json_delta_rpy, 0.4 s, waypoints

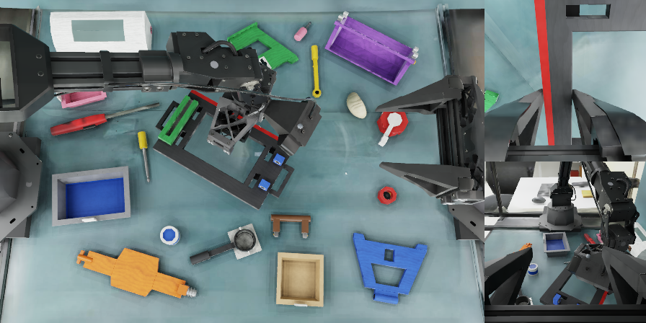R 8 -178 299, 2 100 0, 100 -2 2, 65. L 108 5 67, 0 4 -100, -87 50 2, 26. Camera -155 2 783, 26 0 -97, 1 -100 0

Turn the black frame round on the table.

{"right": {"position": {"x": -0.2, "y": 0.0, "z": 0.3}, "rotation": {"roll": 0.0, "pitch": -0.1, "yaw": 0.0}}, "left": {"position": {"x": -19.3, "y": -5.7, "z": 23.7}, "rotation": {"roll": -2.2, "pitch": -0.5, "yaw": -19.7}, "grip": 0.00}}
